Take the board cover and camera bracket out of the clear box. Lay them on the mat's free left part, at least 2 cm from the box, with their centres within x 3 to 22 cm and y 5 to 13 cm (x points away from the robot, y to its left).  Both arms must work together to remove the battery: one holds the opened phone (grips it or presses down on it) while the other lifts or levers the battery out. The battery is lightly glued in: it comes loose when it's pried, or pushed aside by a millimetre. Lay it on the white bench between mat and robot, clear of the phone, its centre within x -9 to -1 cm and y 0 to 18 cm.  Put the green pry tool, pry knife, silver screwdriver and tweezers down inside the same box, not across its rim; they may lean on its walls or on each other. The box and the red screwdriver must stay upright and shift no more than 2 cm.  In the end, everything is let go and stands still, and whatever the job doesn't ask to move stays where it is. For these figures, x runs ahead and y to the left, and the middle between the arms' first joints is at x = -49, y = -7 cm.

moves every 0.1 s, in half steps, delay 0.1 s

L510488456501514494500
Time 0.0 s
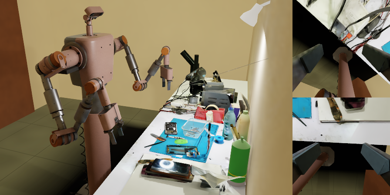C520 R463657533528596493469502405078e401656541 L537653723502600501537500407078e490645720

L519476417498528488500
L526472380498540484500
L529472362499544482500
L531480354499542482500e514484482
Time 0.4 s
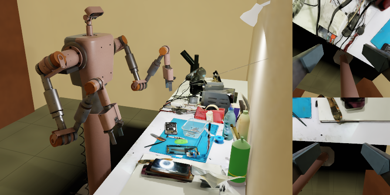C520 R463657533528596493469502405078e400656541 L542648700513599498511496401078e491643714

L531488354498538484500e524484495
L529500358500538485500
L532506357500536485500
L530508356500534485500e531470489
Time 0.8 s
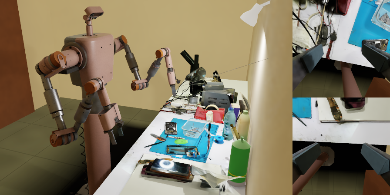C520 R463657533528596493469502405078e400656541 L549648669523597491483495402078e494638710

L532510357500534485500e542464494
L535510360502536486500
L533508359502534486500
L526506385501526487500e539450484
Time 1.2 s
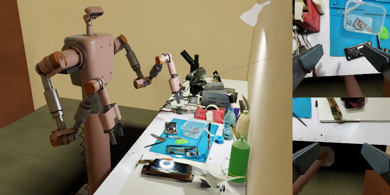C520 R463657533528596493469502405078e400656541 L556650637529594484457498410078e500631706

L520504413500520489500e542454494
L516500459501510494500
L505498493
L503498503
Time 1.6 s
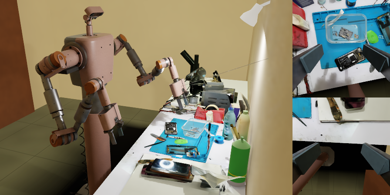C520 R463657533528596493469502405078e400656541 L558651626532593480449499414078e505624704

L503498503
L501496503
L501496503
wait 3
L520524478502520501494
L541548455504538502494
L557568444505546504500e549438504
L563578436506552507500e551410487
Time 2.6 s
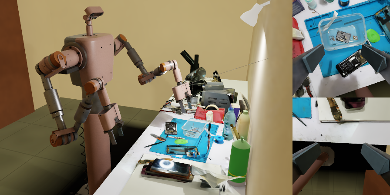C520 R463657533528596493469502405078e400656541 L564660617525593474429499430073e508619703

L551584457505536504500
L535588476504520502500
L512582488502510501500
L502574501e500496496
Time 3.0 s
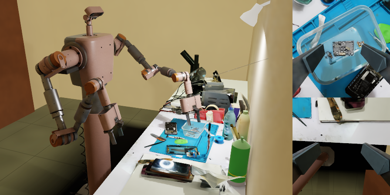C520 R463657533528596493469502405078e400656541 L573677611518594473417500445073e512609699

L500538500e504496502
L501512503
hold
hold
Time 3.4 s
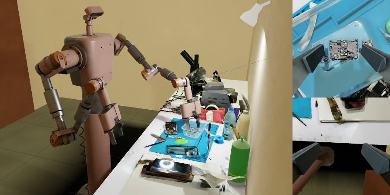C520 R463657533528596493469502405078e400656541 L572682611518595473417500445073e512608699

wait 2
L495514496
L491528492
L493528495
L498524499
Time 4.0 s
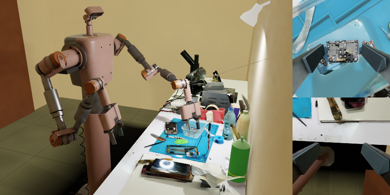C520 R463657533528596493469502405078e400656541 L571686609518594473417500445073e512608698

L500514500499500502460
L501504503499500502460
L497502501499500502471
L498502499500500500471
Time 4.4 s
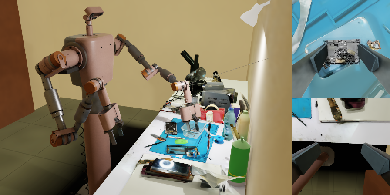C520 R463657533528596493469502405078e400656541 L572687609518594472416500445059e512607698

L497502501500500500471
hold
hold
hold
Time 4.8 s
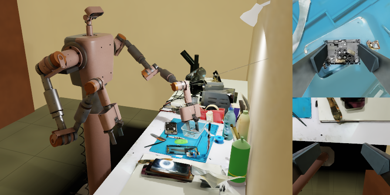C520 R463657533528596493469502405078e400656541 L571687609518594471416499445059e513607698

hold
L502460501
L503422499
L503408503
L500410511500506500490
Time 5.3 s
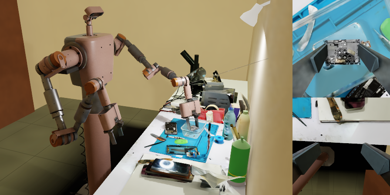C520 R463657533528596493469502405078e400656541 L571676610517595472417499445059e516607703

L485442546500534500490
L472472579499560497490
L465496607498568499490
L461500616500572500490
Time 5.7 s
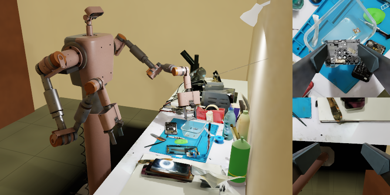C520 R463657533528596493469502405078e400656541 L565668624506594467402500481059e522610718

L461502616500572500490
L463504610499572502490
L473532582499548502490
L485558555500524500490e486538542
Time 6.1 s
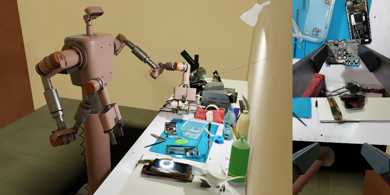C520 R463657533528596493469502405078e400656541 L558671645490594468404499529059e525615737

L491574526500512500490e478544516
L497578507
L499558502
L500534500
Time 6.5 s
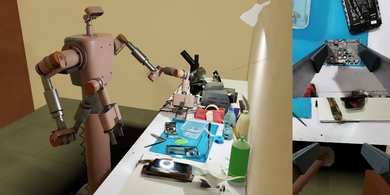C520 R463657533528596493469502405078e400656541 L556686649487594469406498534059e522621741

L501514498501500498514
L501502498501500498514
L500500500498502499507
hold
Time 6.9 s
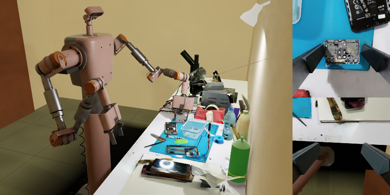C520 R463657533528596493469502405078e400656541 L556687649488594469406499534073e521622741

hold
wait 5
L501458498
L500418500
L510410487498498499465
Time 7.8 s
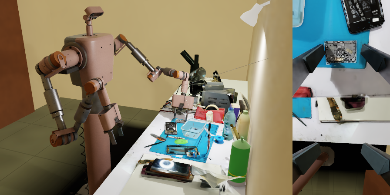C520 R463657533528596493469502405078e400656541 L555679648488594469406499534073e522620740

L518418478497496501465
L544448443488488502485
L567476411481478503500e496482429
L575492397481474505500e491476411
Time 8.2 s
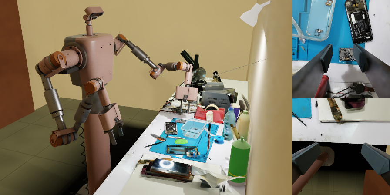C520 R463657533528596493469502405078e400656541 L564668638490592461403500526039e525613732

L577498392478474506500
L559522419483482504500
L536544446489488504500
L516564474497492503500
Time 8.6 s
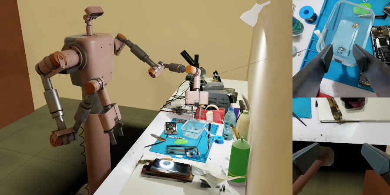C520 R463657533528596493469502405078e400656541 L577673621494586449401500512039e523608717

L501576492
L496544498
L497514501
hold
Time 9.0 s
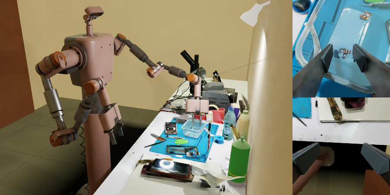C520 R463657533528596493469502405078e400656541 L578682620495586449401500511039e521607712

hold
hold
L495514502506500501500
L489528504515502500500
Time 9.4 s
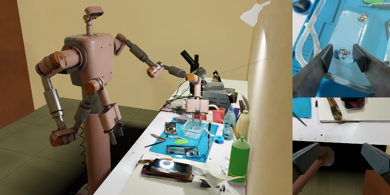C520 R463657533528596493469502405078e400656541 L578683620494586450401500511039e521606710

L492528503511502500500
L494522498e497492488
L500512500500498500469e500502500
L502502501500498500469e501506507
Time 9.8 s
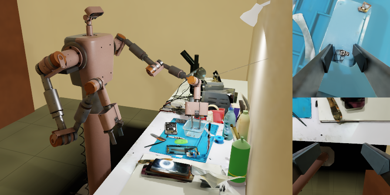C520 R463657533528596493469502405078e400656541 L577687619495589454401500511023e520602706

L496502500500500500485
L499502502500500500485
L499502502500502500485
hold
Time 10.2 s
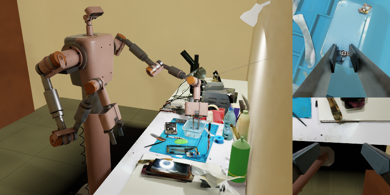C520 R463657533528596493469502405078e401656541 L577687619494588454401500511023e520603707

hold
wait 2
R532480522500494500500 L499464497
R562460542499488497500 L498428495
R591450561498484495500 L501414498
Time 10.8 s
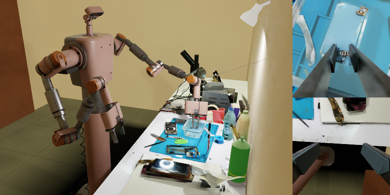C520 R469653537529596494473503404078e409653542 L576681619494589454401499511023e521604710

R609450576499480497500 L499412502
R616460583499480497500 L497440536499496497490
R617472581497482497500 L498470569499490497490
R620488585499482497500 L497502601501488498490
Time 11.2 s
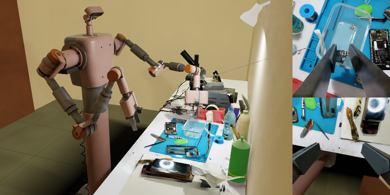C520 R492645553531595497486502401078e428645549 L576668626496589454400499506023e524609722

R619498587499482497500 L497514612501488498490
R618506586499484497500 L496538579501492498490
R618508584499484497500e554458532 L499564548
R616508583499484497500e555452528 L497572518
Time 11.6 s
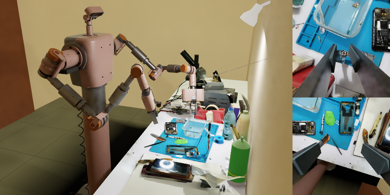C520 R518646570533594501498502400078e440638558 L575675643500589454400500500023e523619738

R615508582498484499500 L497572503
R592508568498486499500 L499552502
R573504553498490499500 L497532501
R538502527 L500514500499500502514
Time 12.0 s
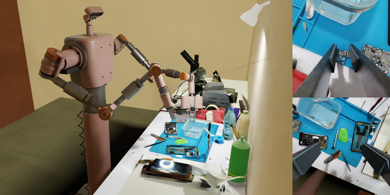C520 R538648584534594503507501400078e449630564 L575686644500589454400500500023e520623739

R509500508e506492492 L503502499500500500514
Re501498487 L501500498500500500505
hold
hold
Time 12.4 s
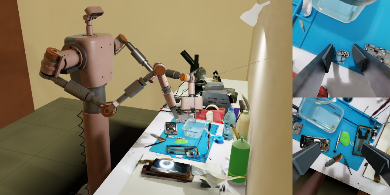C520 R539648586534594503508500400078e451627564 L575687644500589455400500500037e520623739

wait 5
L496458498
L490418498
R499516513509530495460 L458424482492504499537
R499530523517558492460 L426446470483506499537
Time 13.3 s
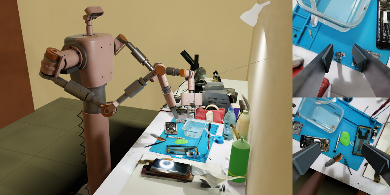C520 R539648586536593502497503400058e450629566 L572674642500588452400500500057e519624741

R497538532517564490460e471536531 L389470460480508500516
R496538533518568488460e472534529 L367486451478510501500e439578519
R495540533517566490474 L375504450478510501500e431578509
R496540533517566490500 L392516453480508502500
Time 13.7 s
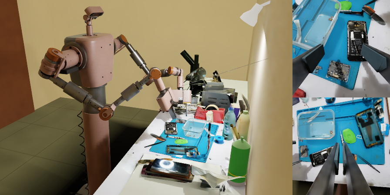C520 R539656592542590494448519417000e444635573 L547671632496579439400500507074e511635745

R496540535519566491500e480518537 L434542461489504500500
R496540535519566491500e484512526 L470564468
R497540532517566490500 L488542482
R496540533517568490500 L495512496
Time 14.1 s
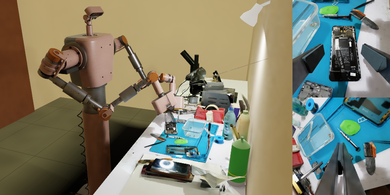C520 R538664598544588485416535458000e441638580 L538680626495577436400500508074e504642744

R496540533517564492500e512490497
R498538530512556492500e523482482
R500540526504528495500
R501544529
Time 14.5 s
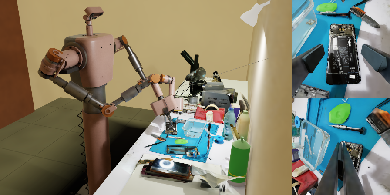C520 R538673605542588477410542497000e442637582 L538680626495577436400500508074e503643744

R501544529
R501544529
R500526515
R499506502
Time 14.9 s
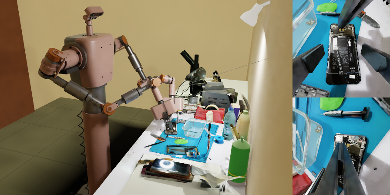C520 R537681610541588477409542497000e443636582 L538680626495577436400500508074e503643744

hold
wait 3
R505508504502504501500 L499512497
R509516508502508501500 L498522495
R507512505 L497526497
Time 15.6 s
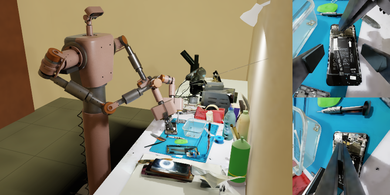C520 R538683611540588476409542501000e444635581 L538682625495576435400500508074e503643744

L496524498499502502500
Re511490490 L498522504
Re512490488 L500520511
L499512506
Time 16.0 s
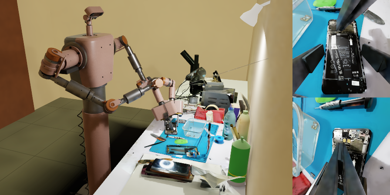C520 R539683612541588476409542500000e446633579 L538685625494575434400500509074e502644744

L500506504
L500506504
L499506502
L501506503
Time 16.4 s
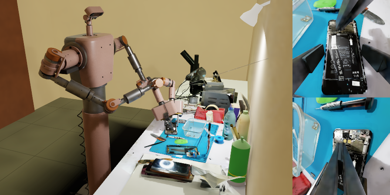C520 R539683612541588476409542500000e447633579 L538685625494575434400500509074e501644744

L500506504
L498506504
L499506502
R500502500 L501506503
R500504500 L500506504
R499504502 L498506504
R499504502 L499506502
R500504500498500499500 L499506502
R500504500 L500506504
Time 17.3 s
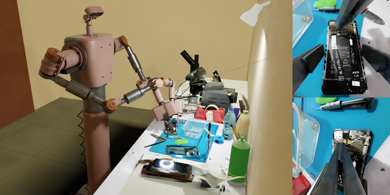C520 R539684611541588476409542500000e447633578 L538685625494575434400500509074e501644744

R500506500e506494492 L500506504
R500506500e507494490 L499506502
R500504500 L499506502
R500504500 L500506504
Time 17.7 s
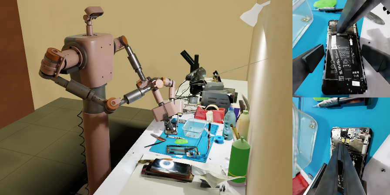C520 R539685612541588476409542500000e447632578 L538685625494575434400500509074e501644744

R500506500 L500506504
R500506500 L499506502
R500506500 L499506502
R500506500 L500506504
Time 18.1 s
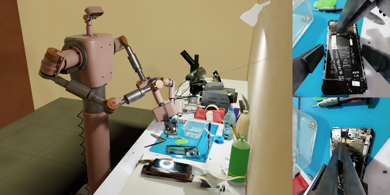C520 R539686612541588476409542500000e447632578 L538685625494575434400500509074e501644744

R500504500 L500506504
R500500500 L499506502
L499506502
L500506504
L500506504
R501500507 L499506502
R503500514 L499506502
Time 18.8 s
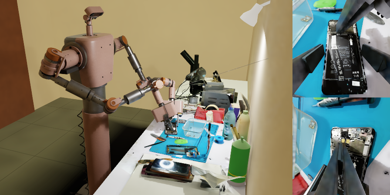C520 R539686612541588475410543500000e448632578 L538685625494575434400500509074e501644744

R501502518 L500506504
R501502518 L500506504
R502494516 L499504502
R502486512 L499506502
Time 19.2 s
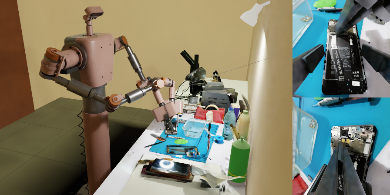C520 R540686613541587473409542500000e450629577 L538685625494575434400500509074e501644744

R499484513 L500506504
R500480515 L500506504
R501480513 L499506502
R501480513 L499506502
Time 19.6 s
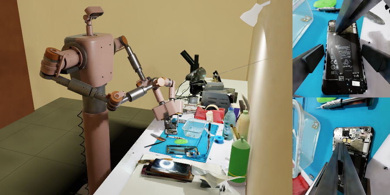C520 R539683613540587472409542500000e452626576 L538685625494575434400500509074e501644744

R501488513 L500506504
R501494513 L500506504
R502498512 L499506502
R502498512 L499506502
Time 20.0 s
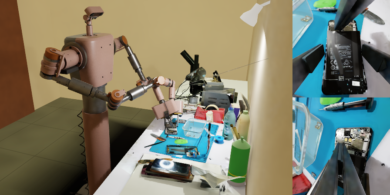C520 R539681613540587472409542500000e453625575 L538685625494575434400500509074e501644744

R502498512 L500506504
R502498512 L500506504
R500498511 L499506502
R500498511 L499506502
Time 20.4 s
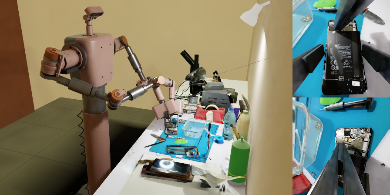C520 R539681613540587472409542500000e454625575 L538685625494575434400500509074e501644744

R501498513 L500506504
R502498512 L500506504502498501478
R500498511 L499506502502498501478
R498500510 L499506502502500501487
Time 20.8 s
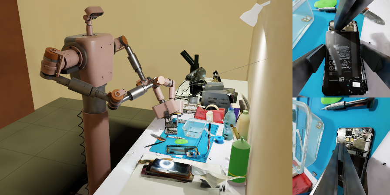C520 R540681614541587473409542500000e453625575 L538685625494575434400500509066e501644744

R500500511 L498506504502500501487
R500498511 L498506504502500501487
R496500485 L498506504
R494504463 L499506502
R493508451525500502500e464546438 L499506502
